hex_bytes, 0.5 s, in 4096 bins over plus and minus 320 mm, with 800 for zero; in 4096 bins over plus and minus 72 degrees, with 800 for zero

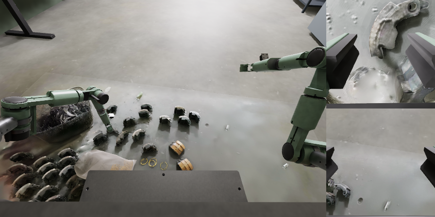R 421 461 628, -2 67 74, 100 1 1, 75. L -357 872 560, 0 100 0, 50 0 -86, 48. Base. Camera 928, 0 77 64, 100 0 0

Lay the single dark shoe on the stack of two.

80080080080080080000080080884B8008007F2561800800800
